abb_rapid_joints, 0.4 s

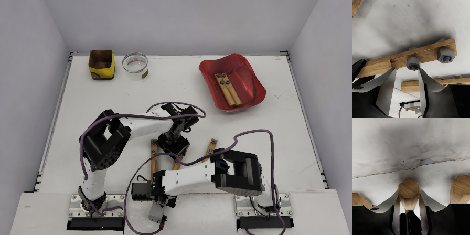R joints 86 119 74 -49 16 -71, 96 30 18, 25 -8 -96, 29 96 -1, 27. L joints -52 113 76 -55 2 -96, 183 4 44, -4 2 -100, 74 -67 -4, 37. Camera -164 18 978, 49 0 -87, -1 -100 0
T_ROB_R: MoveAbsJ [86.4,119.5,74.1,-48.6,15.9,-70.9], vmax, fine, tool0;
T_ROB_R: g_MoveTo 27.2;
T_ROB_L: MoveAbsJ [-52.1,112.6,76.5,-54.9,2.2,-96.3], vmax, fine, tool0;
T_ROB_L: g_MoveTo 37.4;

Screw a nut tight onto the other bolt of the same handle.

T_ROB_R: g_MoveTo 0.0;
T_ROB_L: MoveAbsJ [-52.0,110.4,72.6,-51.7,0.6,-115.1], vmax, fine, tool0;
T_ROB_L: g_MoveTo 38.4;
